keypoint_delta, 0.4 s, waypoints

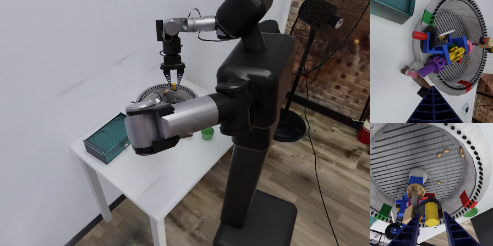R -50 854 1167, 3 97 -26, 100 0 9, 37. L -89 862 916, -9 76 65, 33 -59 74, 0. Camera 1044, 0 70 72, 100 -1 0

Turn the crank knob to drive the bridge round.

R500504498506500500494500500 L500500500
